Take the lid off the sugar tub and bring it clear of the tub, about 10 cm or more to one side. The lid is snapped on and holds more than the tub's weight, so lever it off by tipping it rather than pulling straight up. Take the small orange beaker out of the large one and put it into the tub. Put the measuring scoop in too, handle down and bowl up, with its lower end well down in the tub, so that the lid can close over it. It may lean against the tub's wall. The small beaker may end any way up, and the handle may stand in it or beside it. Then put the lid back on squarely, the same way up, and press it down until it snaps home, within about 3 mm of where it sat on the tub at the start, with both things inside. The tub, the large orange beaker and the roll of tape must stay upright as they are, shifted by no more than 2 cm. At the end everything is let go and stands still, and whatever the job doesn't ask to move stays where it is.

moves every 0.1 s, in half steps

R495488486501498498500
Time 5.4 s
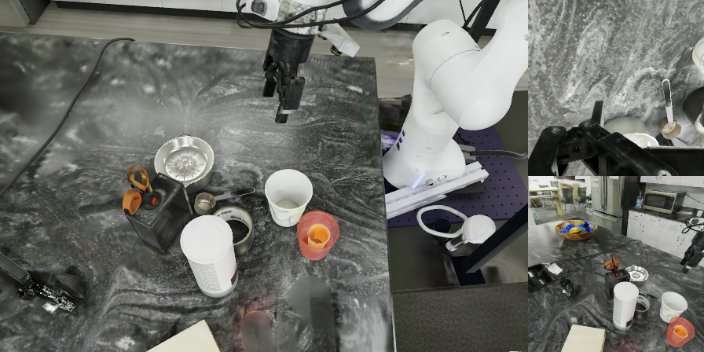C557 R505646384480595474525480405088e636563411

R491476473504496498500
R480466447505494496500
R471458427508492493500
R473464434506494492500
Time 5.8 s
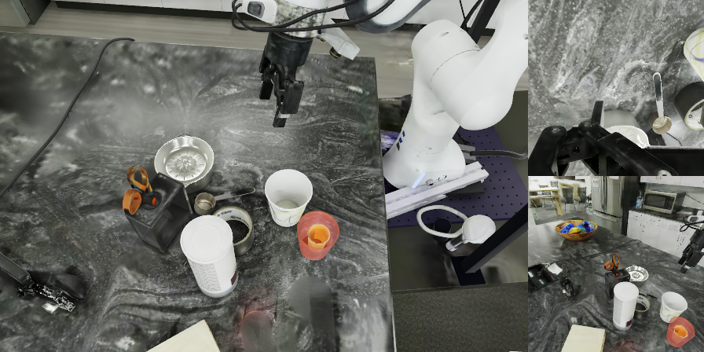C557 R503643378480595476528482406088e634562411

R469468426507492490500
R467472422509490489500
R465470415510490487500
R462470408513488487500
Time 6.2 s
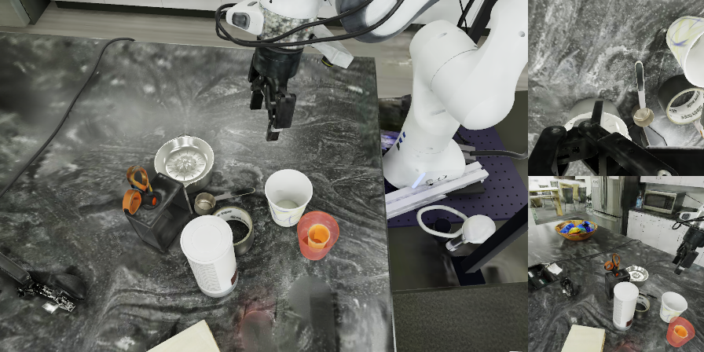C557 R499639367484597480533486407088e626558409

R459470405513488487500
R458472407514488488500
R457472409515488487500
R456474410517486488500
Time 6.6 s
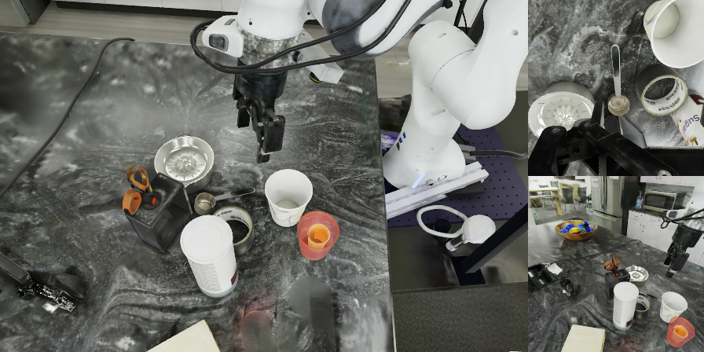C557 R495636354489598484539490408088e615555405

R456474413517486488500
R454474412517488488500
R456474410517488488500
R454474412517488488500
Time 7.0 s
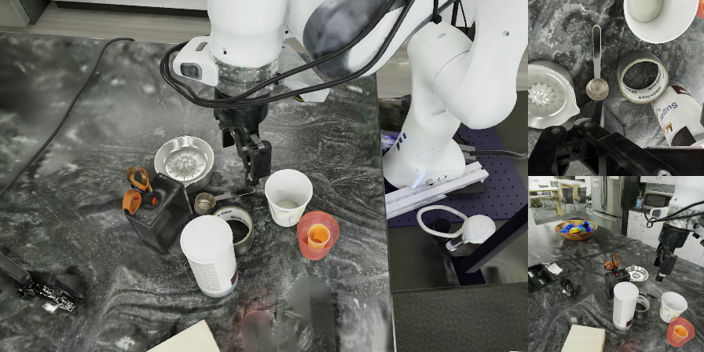C557 R490633341494599490545494411088e602553399

R454474409517488488500
R452474408516490489500
R455476420515492491500
R457478424513494493500
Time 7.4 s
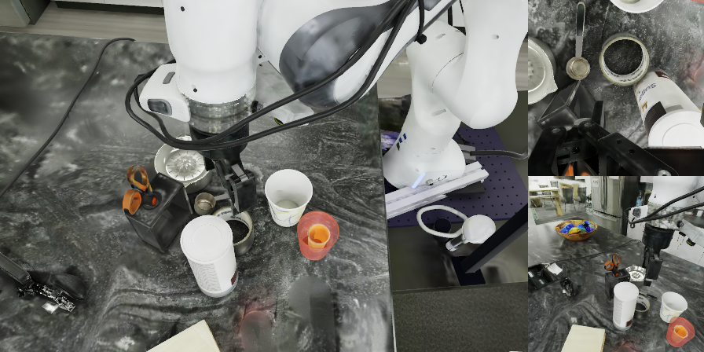C557 R485631328498600495550497414088e590553394

R461478432510494493500
R465478440509496495500
R469480448508498496500
R475482458507500498500
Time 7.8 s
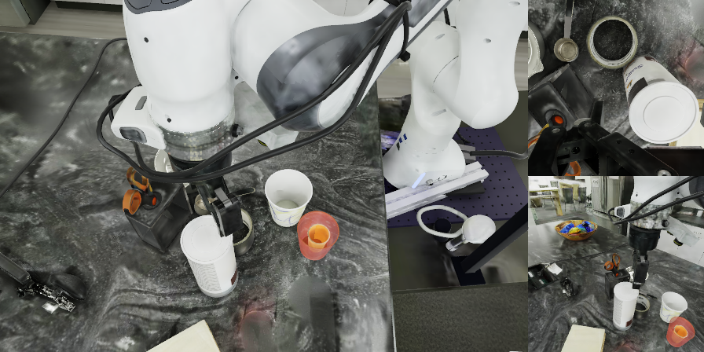C557 R481630319500600498553498415088e581555389

R480482464507502498500
R484484472
R487484477
R487486480
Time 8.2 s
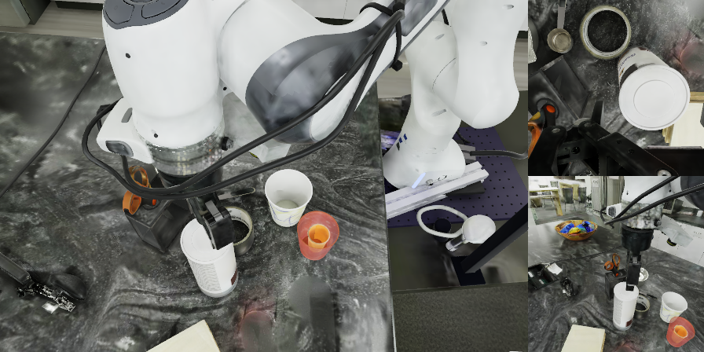C557 R479629315500600499552499415088e577556387

R489486481
R489486481
R491486483
R491488488
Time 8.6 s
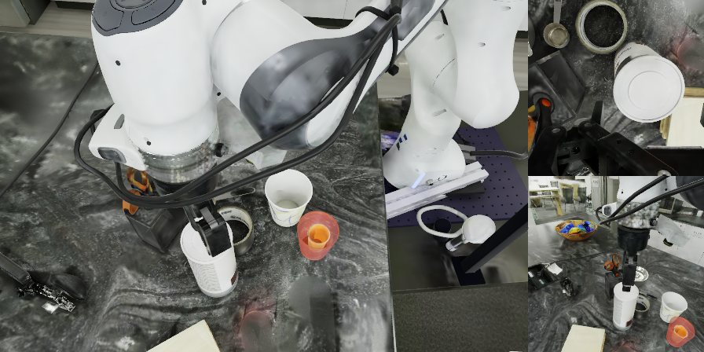C557 R478628312500600499552499415088e575557386

R495488494
R497490498
R498490499
R498490499
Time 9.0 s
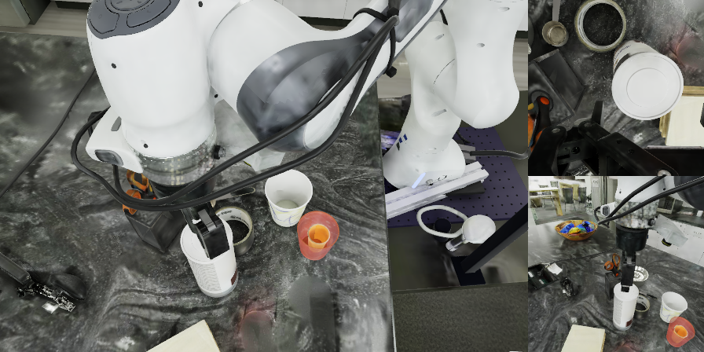C557 R478628312500600499552499415088e574557385

R498490499
R497490498
R497494498
hold
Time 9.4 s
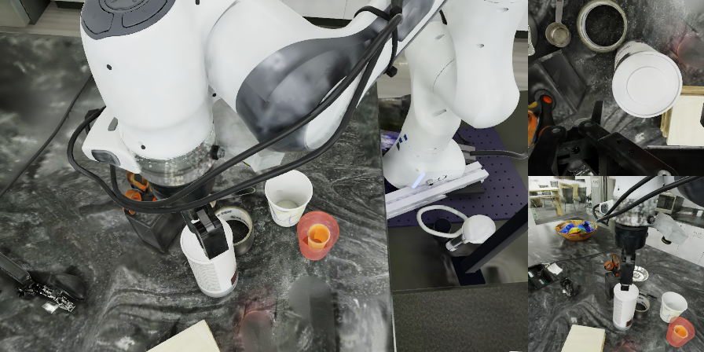C557 R477627312500600501552500414088e573557385

hold
hold
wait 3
R508512503
R515524507
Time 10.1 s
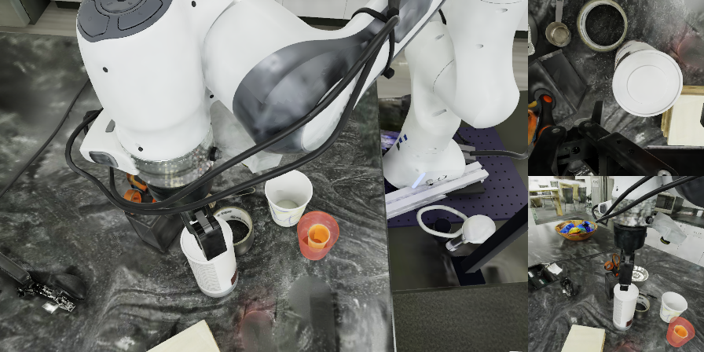C557 R477627312501600501552500414088e573558384

R515538507
R515548507
R509548505
R506536502
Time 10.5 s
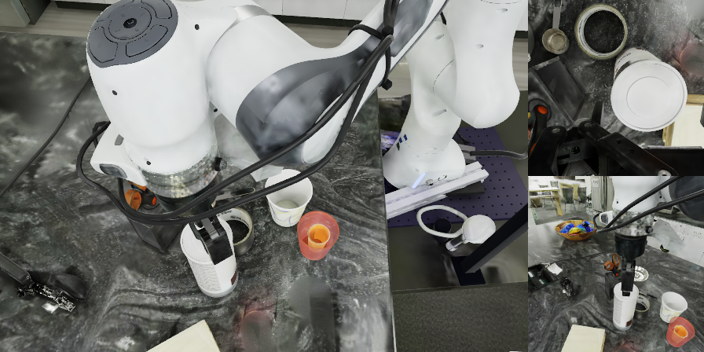C557 R479632312503600502552501415088e573558384

R503530502496500505500
R502526501496500505500
R502526501495500506500
R502528501496500505500
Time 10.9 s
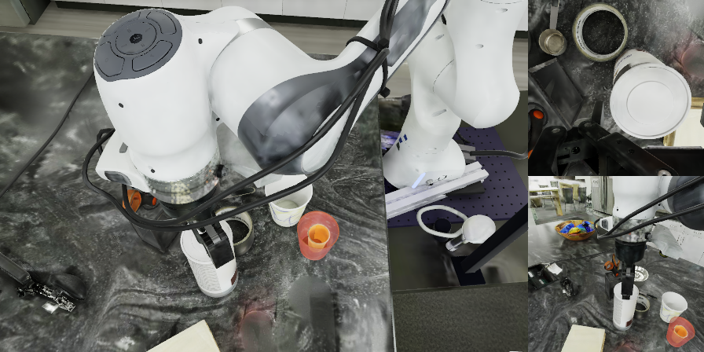C557 R479635312503600502552501415088e573558384

R502528501496500505500
R502528501496500505500
R500524500496500505500
R500518500496500505500
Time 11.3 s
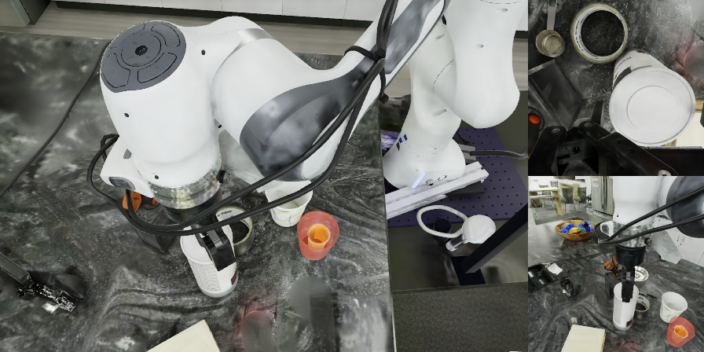C557 R479638312503600502552501415088e573558384

R500514500496500505500
R500510500496500505500
R499510502496500505500
R500508503
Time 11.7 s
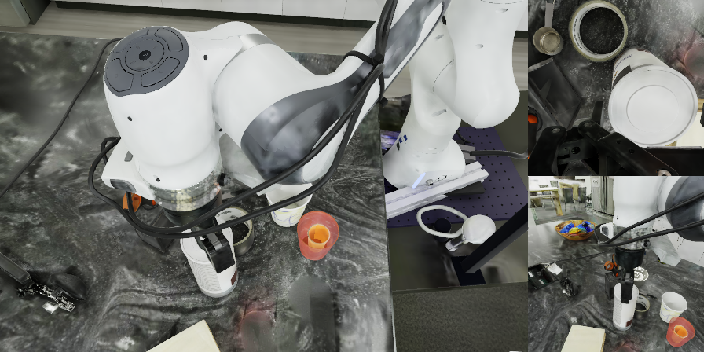C557 R479639312502600502552500415088e573557384

R502502504
R504498505
R505494506
R504494505
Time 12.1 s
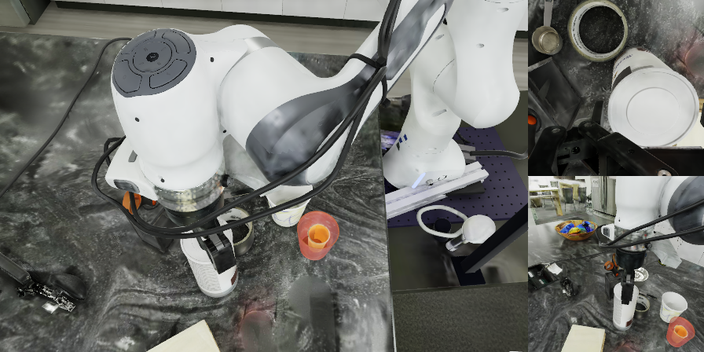C557 R479640312501600501552501415088e574557385

R502496504
hold
hold
hold
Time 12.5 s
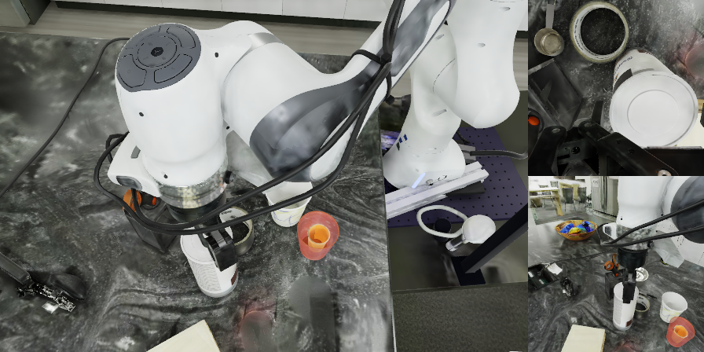C557 R480639313500600501552501415088e575557385

hold
hold
R498502496
R498502496
R498502496
R498502496
R498502496
R498502496
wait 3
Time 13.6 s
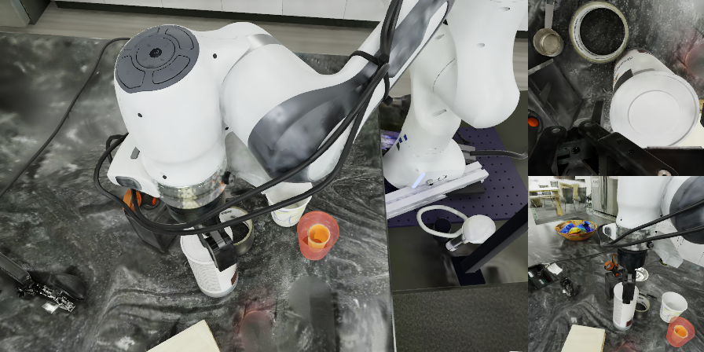C557 R479640313501600501552500415088e574557385

hold
hold
R498496499
R498496499500500500460
R498498499500500500460
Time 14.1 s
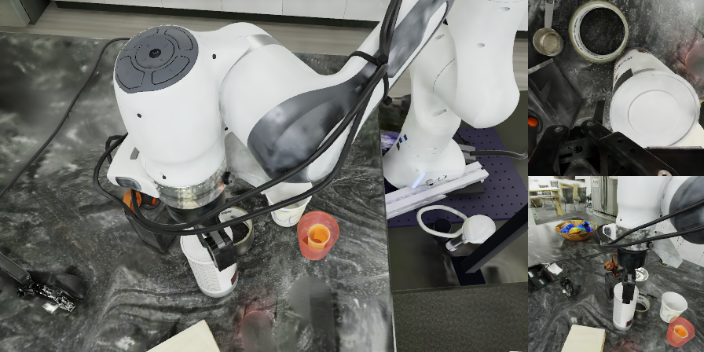C557 R479640313501600501552500415082e574557385

R498500499500500500460
R500502500500500500460
R500504500503500502460
R499506502506500505460
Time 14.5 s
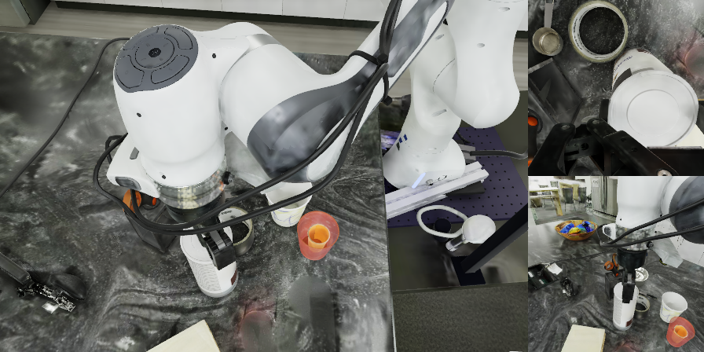C557 R479640312501600501552500415078e574557385

R499508502511500509490
R499510502519500512490
R499510502523500516490
R498510503526502515490
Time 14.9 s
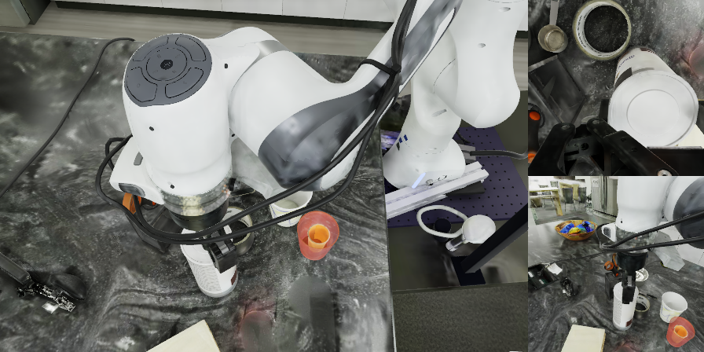C557 R479639312496600505553506416078e575557385

R498512506526502515490
R496514512527504514490
R496516515523504510490
R496518515516504505490
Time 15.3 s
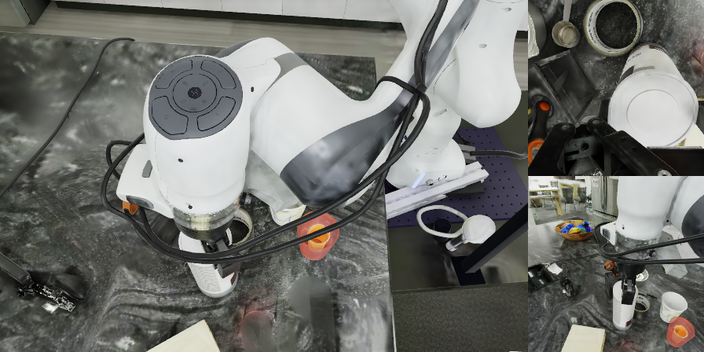C557 R479638312490599513553516417078e575557384

R500520510512504501490
R502522507510504500490
R502522507510504500490
R502522507510504500490
R502522507510504500490
R502522507510504500490
R502500507510504500490
R502478507510504500490
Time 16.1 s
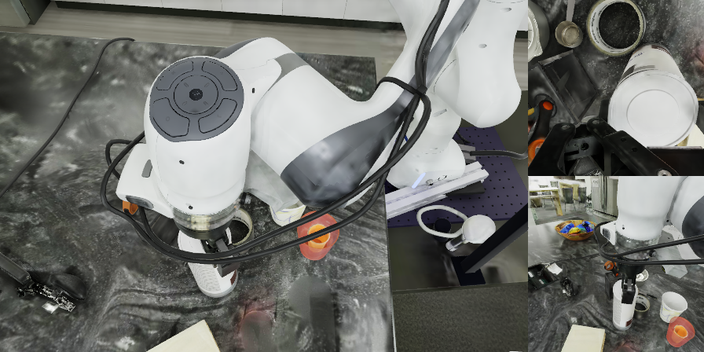C557 R479638312490599514553517417078e575557383

R514446498508502499490
R523416490506500499490
R548420474504498498490
R571434464502496497490
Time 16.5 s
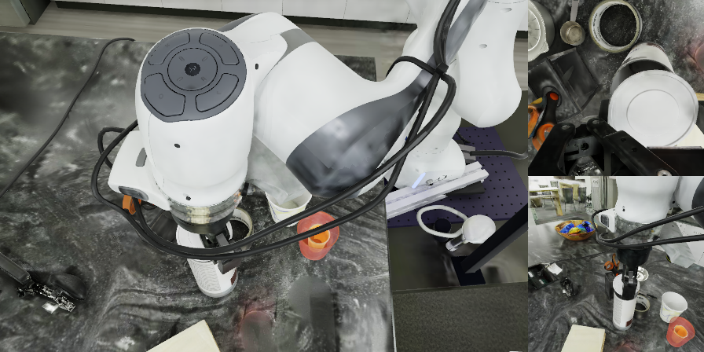C557 R481629310490599514554517417078e576557383

R589452457501494496490
R575470472
R578488474501498496490
R581504474499498494490
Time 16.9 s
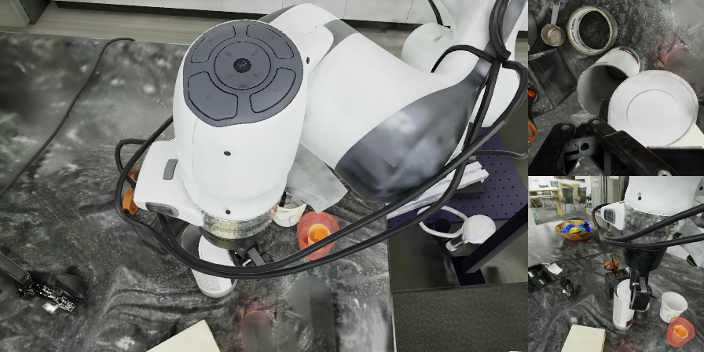C557 R490625302491599511558514420078e578556383

R590516471498496493490
R576516483
R573530483500498497490
R571544484498498499490
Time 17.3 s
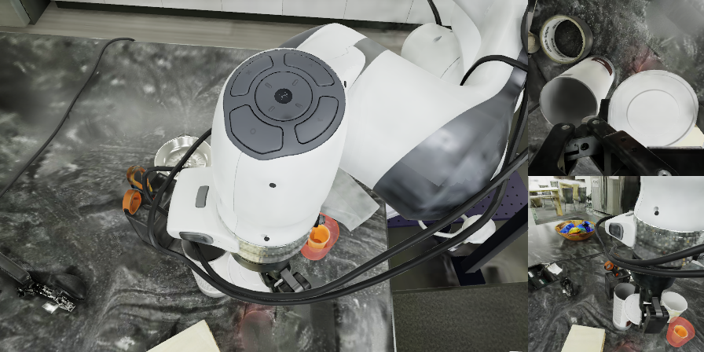C557 R499628296495599509562510422078e580556383

R575558477496496499490
R561548486
R557556491496498499490
R552564495496498499490
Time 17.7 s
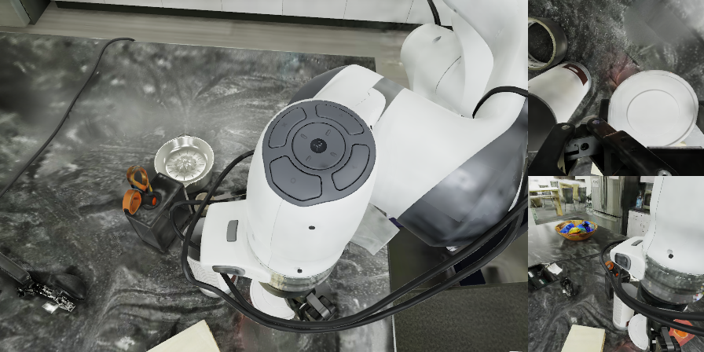C557 R507636291497600506565507424078e581556382

R553576493494496498490
R546562500
R542568502497494500490
R537572501496494499490
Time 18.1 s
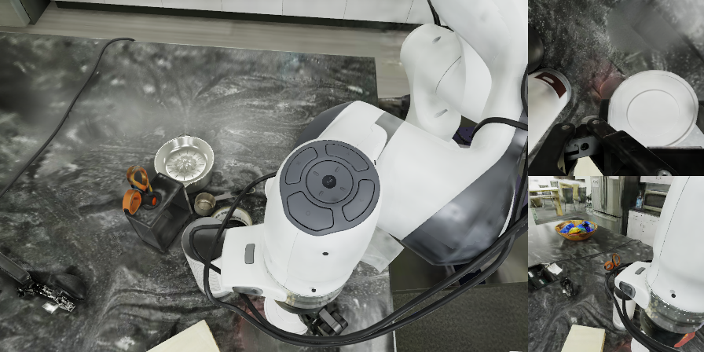C557 R511647289499600504566503425078e582556382

R538584499496492499490
R532570502496494499490
R529576502497494500490
R524582501496494499490
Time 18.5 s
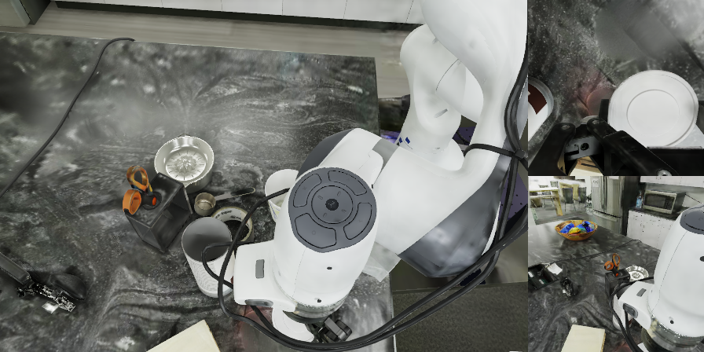C557 R514657288500600501568501427078e581556381

R523584500497494498490
R520588503
R518582503
R516572502
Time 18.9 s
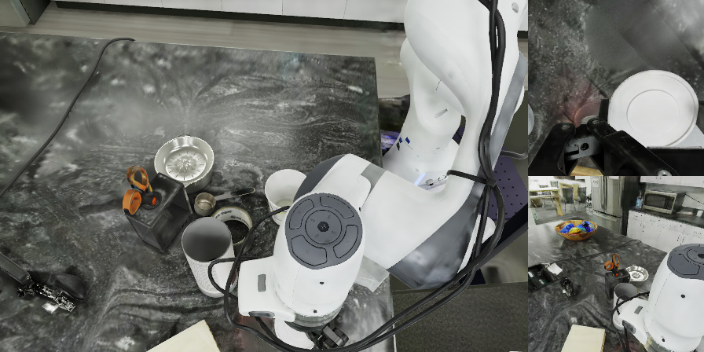C557 R515669287502600500569498428078e578557379

R515548504
R512538504
R511532506
R510530507504498505490
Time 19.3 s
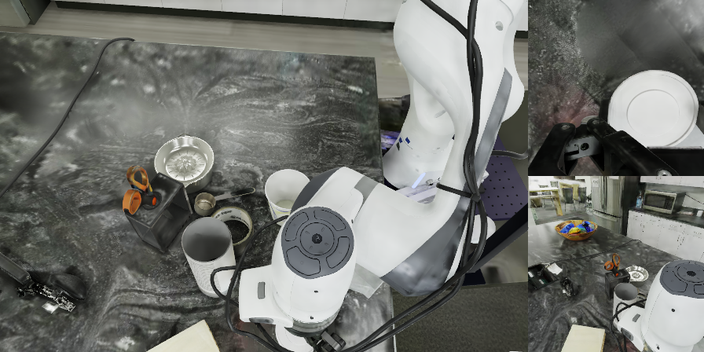C557 R516675287503600499569497428078e576558378

R511530509504498505490
R508528509504498505490
R508526509504498505490
R508526509504498505490
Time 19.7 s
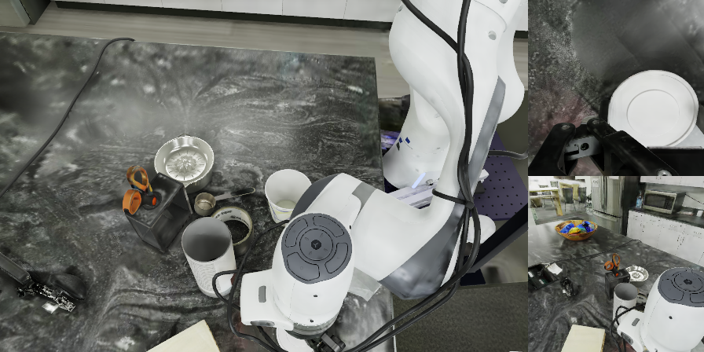C557 R516678287503600499570497428078e574559377

R505526509504498505490
R505520509504500505490
R505514509504500505490
R505510509502500507490
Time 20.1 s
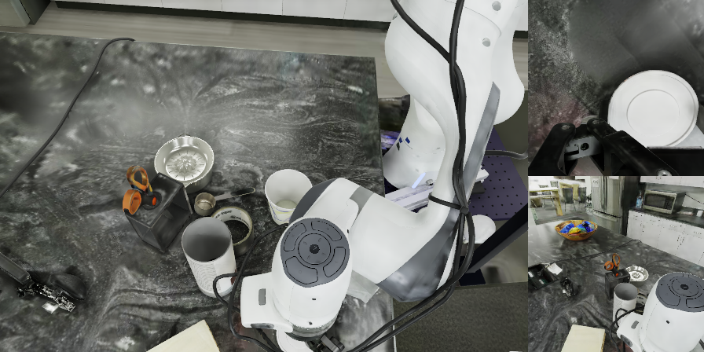C557 R516681287503600499570497429078e573559376

R507506510502500507490
R506506512505500506490
R507506513505500506490
R507504510504500505490
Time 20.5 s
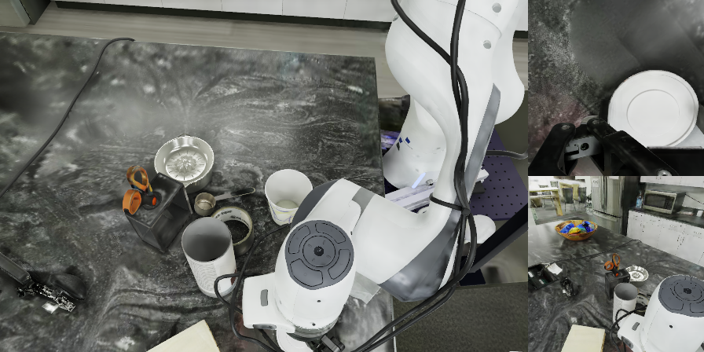C557 R516681287502600500570499429078e574559376

R507502508502500504514
R507502508502500501510
R504500508502500501510
R502498507500502500505
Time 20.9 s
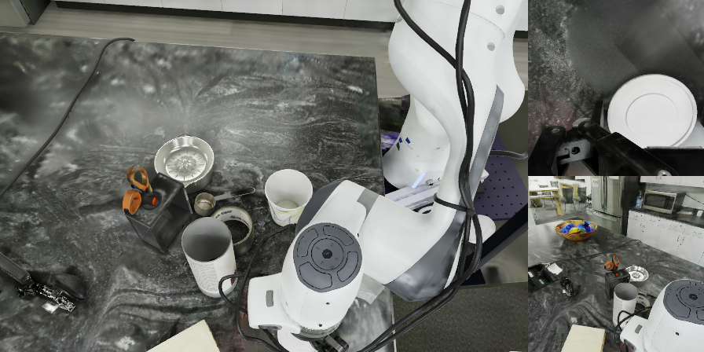C557 R517682288501600501570500429088e574559376

R498494503
R496494502
R498494499
R500496497
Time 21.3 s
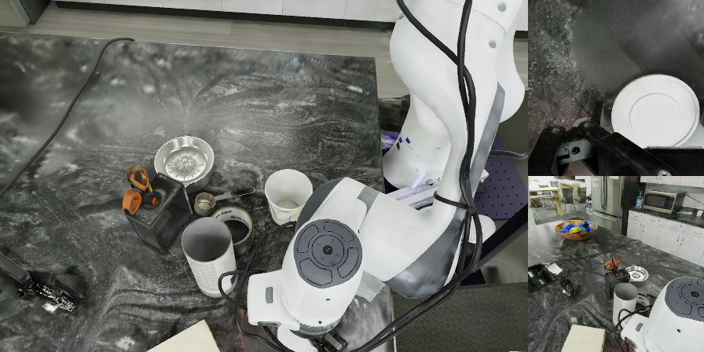C557 R517682288500600500570500429088e575559377

hold
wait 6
R501482498
R501462498
R503430502
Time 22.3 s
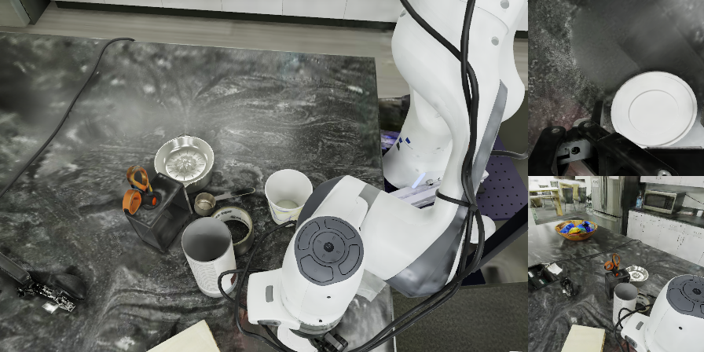C557 R517680288500600499569500428088e576558377

R503402510501502498500
R510380533502506497460
R514370554502508497460
R520378586504510498460
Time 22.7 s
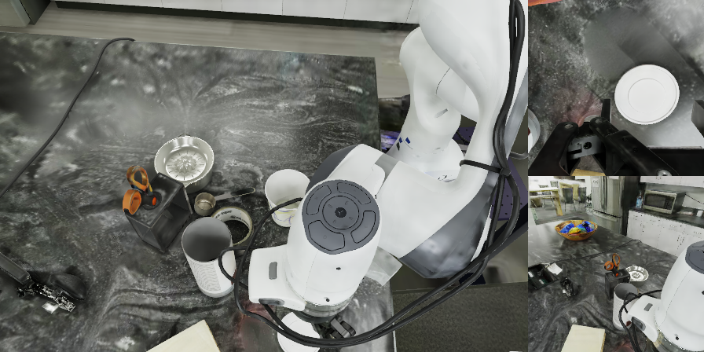C557 R518664291500600499566499425070e584555383

R523392611503510500460
R527422622503510500460
R530446624502508497460
R530466609502506497460
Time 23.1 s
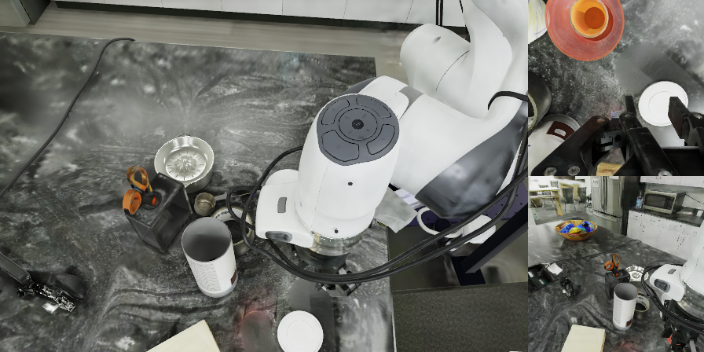C557 R520651305500600499561500421031e597553393

R528478598502504497464
R526486588501502498474
R523490578501502498483
R519492570502500497493
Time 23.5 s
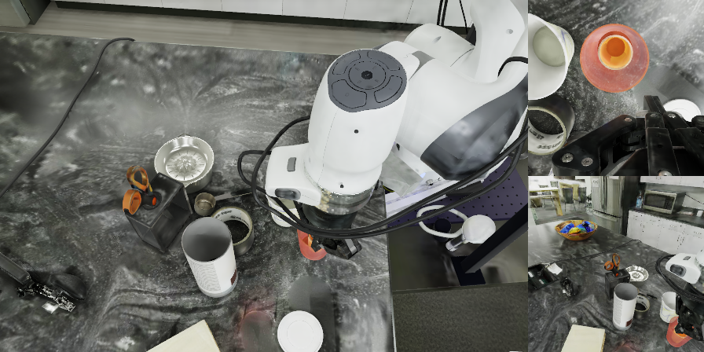C557 R523649316499600499558500419000e606553400

R516492561
R514494551
R511494541
R509496535
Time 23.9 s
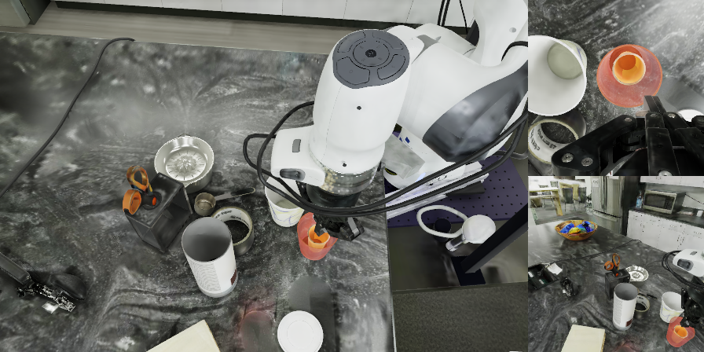C557 R525648322499600499558500418000e610554403

R508496532
R508498532
R508498532
R508496532
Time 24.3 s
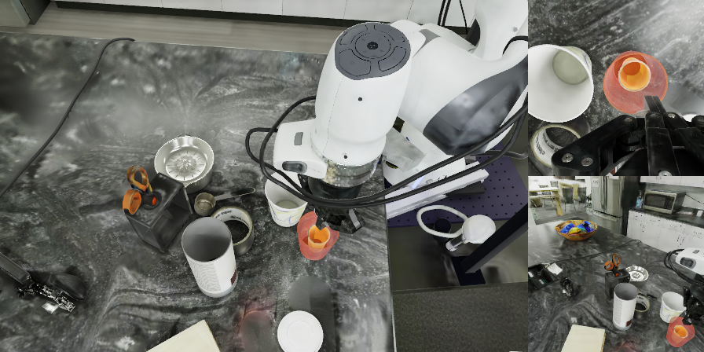C557 R525648324499600499558500418000e612554405

R506496525
R504496521
R503496515
R502498514
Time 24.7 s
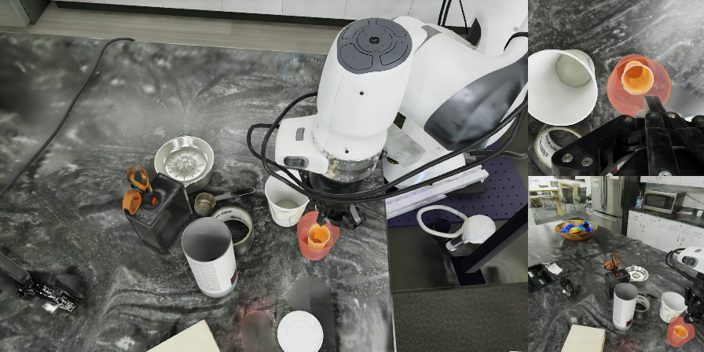C557 R526648326499600499558500418000e613554406

R503498512
R503498512
R501498511
R501496506
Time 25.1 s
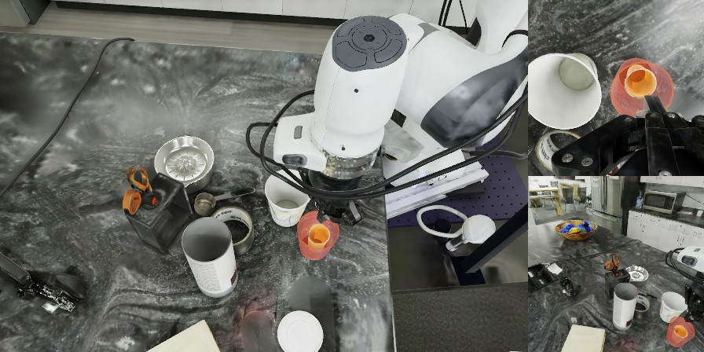C557 R526648327501600500559499419000e614554406

hold
hold
hold
hold
